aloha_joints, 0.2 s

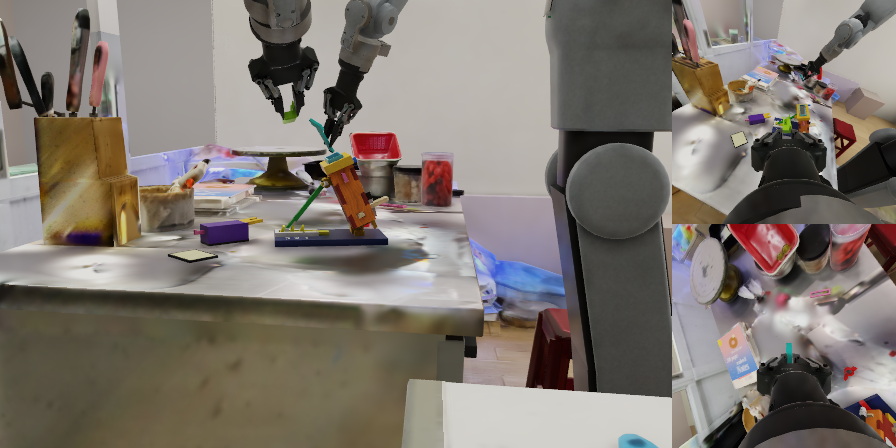R joints -112 -71 44 108 -80 33 -4, 517 -305 168, 34 -25 -91, -81 42 -42, 14. L joints 123 29 -58 -90 -86 5 52, 486 186 234, 13 -79 -60, -92 -33 24, 19. Camera 256 1110 236, 17 -97 -18, -99 -17 0
[2.141, 0.514, -1.005, -1.571, -1.498, 0.096, 0.916, 0.19, -1.956, -1.238, 0.764, 1.884, -1.395, 0.581, -0.070, 0.13]

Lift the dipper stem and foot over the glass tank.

[2.101, 0.528, -1.038, -1.611, -1.516, 0.173, 0.932, 0.00, -1.911, -1.265, 0.803, 1.919, -1.251, 0.571, -0.129, 0.00]
